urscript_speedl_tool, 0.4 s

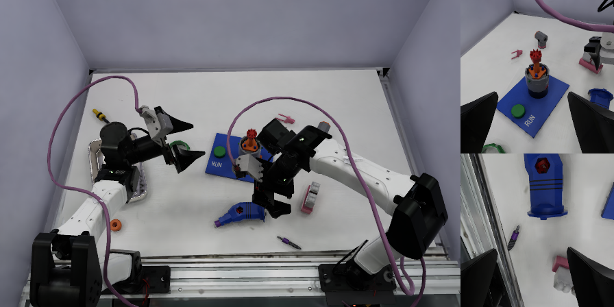R 118 834 334, -38 91 -16, 9 20 97, 86. L -89 725 457, 92 0 40, 40 2 -92, 85. Camera 969, 0 87 50, 100 -1 0

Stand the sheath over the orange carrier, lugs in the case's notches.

speedl(in_tool([0.045, 0.004, 0.049, -0.26, -0.58, -0.13]), a=5) # right
rq_move(1) # right
speedl(in_tool([0.000, 0.000, 0.000, -0.01, 0.00, -0.01]), a=5) # left
rq_move(1) # left
